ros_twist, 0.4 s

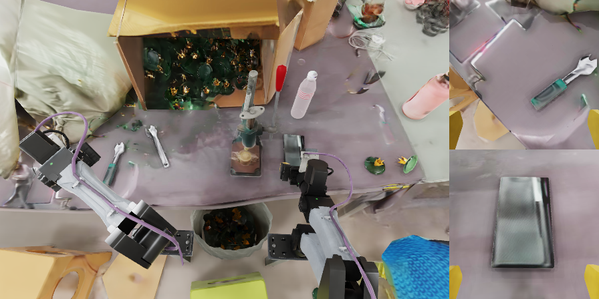R 268 -241 73, 79 -3 -61, -3 -100 0, 92. L 179 480 211, 36 43 -83, 76 -65 0, 93. Camera -114 17 929, 46 1 -89, 4 -100 0

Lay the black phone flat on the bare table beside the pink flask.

right_twist: {linear: {x: 0.042, y: -0.004, z: -0.039}, angular: {x: 0.01, y: 0.00, z: -0.04}}
right_gripper: {position: 0.093}
left_twist: {linear: {x: 0.000, y: -0.001, z: 0.001}, angular: {x: 0.00, y: 0.00, z: 0.00}}
left_gripper: {position: 0.093}
